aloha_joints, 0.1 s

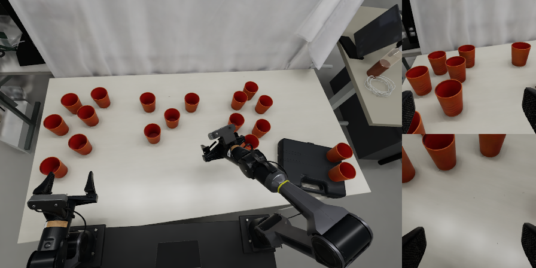R joints 23 77 -36 -1 12 2, 301 -148 156, 61 30 -73, 44 -90 -1, 89. L joints 0 -1 0 4 18 2, 180 305 201, 98 2 -21, 1 -100 -9, 100. Camera -1 2 865, 43 -13 -90, -7 -99 11
[0.001, -0.015, -0.002, 0.067, 0.312, 0.029, 1.00, 0.408, 1.338, -0.629, -0.014, 0.214, 0.027, 0.89]

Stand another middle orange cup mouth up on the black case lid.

[0.001, -0.015, -0.002, 0.067, 0.312, 0.029, 1.00, 0.573, 1.527, -0.810, 0.017, 0.176, -0.007, 0.90]
